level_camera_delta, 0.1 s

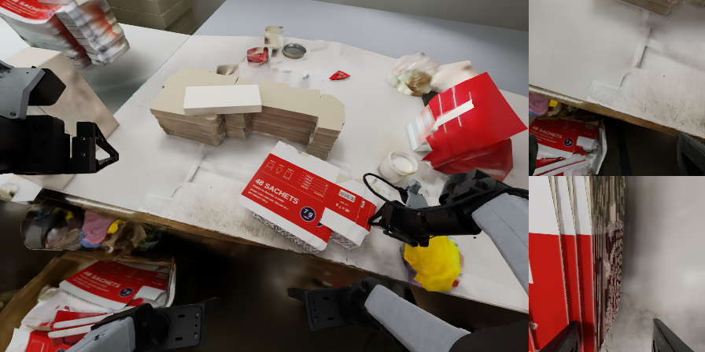R 332 476 135, -18 96 19, 86 25 -44, 48. L -287 247 175, -4 88 47, 100 1 8, 98. Camera 551, 4 86 51, 100 -5 0

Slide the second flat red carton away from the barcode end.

R480499520504485497494 L500500500500500500500
